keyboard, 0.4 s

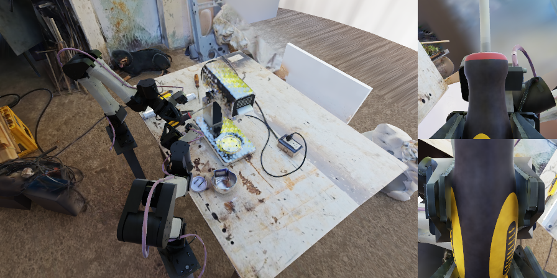R -149 595 560, -37 -7 92, 41 88 24, 29. L -108 574 574, 69 -8 -72, -40 -87 -28, 29. Camera 841, 0 76 65, 100 0 0

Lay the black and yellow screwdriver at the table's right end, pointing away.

R> d2 s2 x29 L> a1 w1 q1 z26
